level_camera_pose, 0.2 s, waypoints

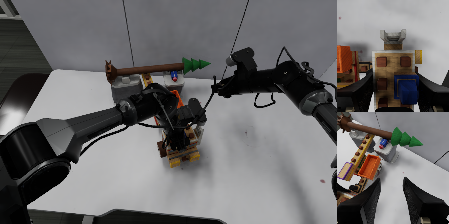R 161 483 439, -50 68 53, 81 15 57, 41. L 34 578 306, 23 97 7, 30 0 -95, 63. Camera 697, 0 82 57, 100 0 0
R540621360450568553581515557041 L508645327523597507530500405063

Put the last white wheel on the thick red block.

R540621360450568553581515557040 L508645327523597507530500405075
